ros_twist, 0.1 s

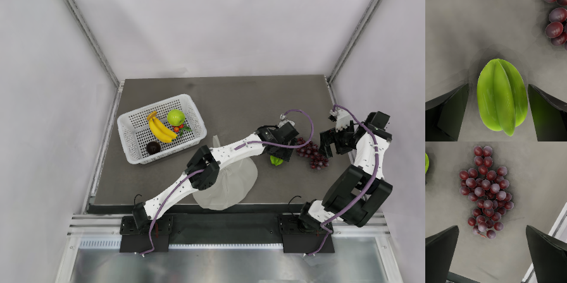R 274 -419 132, 56 24 -79, 39 -92 -1, 86. L 298 -238 34, 41 -40 -82, -51 -85 16, 75. Camera -163 18 963, 49 3 -87, 0 -100 -3

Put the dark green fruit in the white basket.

right_twist: {linear: {x: 0.000, y: 0.000, z: 0.000}, angular: {x: 0.00, y: 0.00, z: 0.00}}
right_gripper: {position: 0.086}
left_twist: {linear: {x: 0.000, y: -0.004, z: -0.002}, angular: {x: -0.02, y: -0.02, z: 0.01}}
left_gripper: {position: 0.032}
